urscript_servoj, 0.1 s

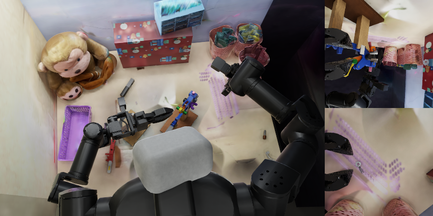R joints -57 -46 66 -86 -24 67 34, 524 -331 71, 21 2 -98, 75 -65 15, 35. L joints -15 25 -24 -79 108 57 -4, 405 -42 150, 25 -96 -16, 10 -13 99, 26. Camera 6 15 1266, 35 -2 -93, -10 -99 -2
servoj([-0.9954, -0.8075, 1.1594, -1.4939, -0.4151, 1.1698, 0.5944]) # right
rq_move(158) # right
servoj([-0.2586, 0.4318, -0.4173, -1.3752, 1.8894, 1.0028, -0.0697]) # left
rq_move(184) # left

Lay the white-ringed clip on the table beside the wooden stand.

servoj([-0.9925, -0.7971, 1.1664, -1.4774, -0.4047, 1.1647, 0.5808]) # right
rq_move(155) # right
rq_move(182) # left
